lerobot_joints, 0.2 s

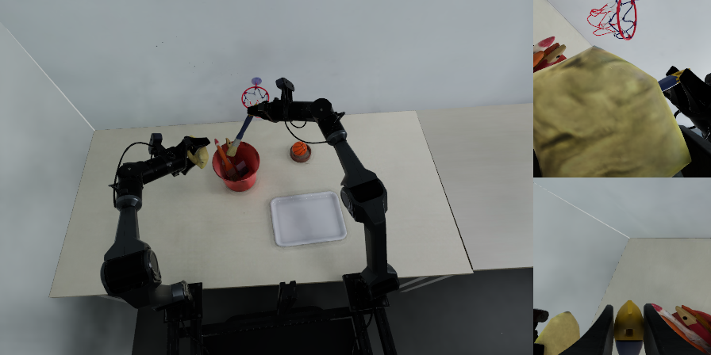R joints 12 127 -124 66 53 -17, 512 35 331, 35 88 -33, 41 -46 -79, 20. L joints 12 84 -65 -73 59 18, 391 203 305, 60 -69 -41, 9 -45 89, 85. Camera -118 12 1071, 47 -1 -88, -5 -100 -2
{"right_j1.pos": 11.9, "right_j2.pos": 127.1, "right_j3.pos": -124.3, "right_j4.pos": 65.8, "right_j5.pos": 53.2, "right_j6.pos": -17.5, "right_grip.pos": 20, "left_j1.pos": 12.1, "left_j2.pos": 83.8, "left_j3.pos": -64.6, "left_j4.pos": -72.8, "left_j5.pos": 59.0, "left_j6.pos": 18.0, "left_grip.pos": 85}

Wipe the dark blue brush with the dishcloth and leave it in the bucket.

{"right_j1.pos": 19.8, "right_j2.pos": 122.4, "right_j3.pos": -119.8, "right_j4.pos": 48.4, "right_j5.pos": 44.3, "right_j6.pos": -15.7, "right_grip.pos": 9, "left_j1.pos": 10.7, "left_j2.pos": 68.8, "left_j3.pos": -54.1, "left_j4.pos": -68.8, "left_j5.pos": 53.6, "left_j6.pos": 6.2, "left_grip.pos": 70}
